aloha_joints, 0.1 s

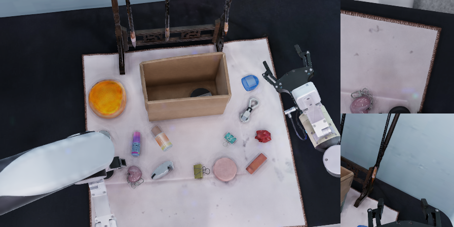R joints 13 34 -25 -81 14 -8 -2, 604 -225 147, 95 31 -3, 30 -88 38, 69. L joints -92 40 124 -98 23 -10 -54, 400 195 19, 14 3 -99, -21 98 0, 65. Camera 170 48 999, 35 -1 -94, -4 -100 0
[-1.601, 0.698, 2.169, -1.711, 0.409, -0.174, -0.939, 0.94, 0.225, 0.601, -0.429, -1.413, 0.239, -0.142, -0.038, 1.00]

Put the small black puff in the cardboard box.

[-1.600, 0.697, 2.169, -1.710, 0.409, -0.174, -0.939, 0.88, 0.225, 0.601, -0.429, -1.413, 0.239, -0.142, -0.038, 1.00]
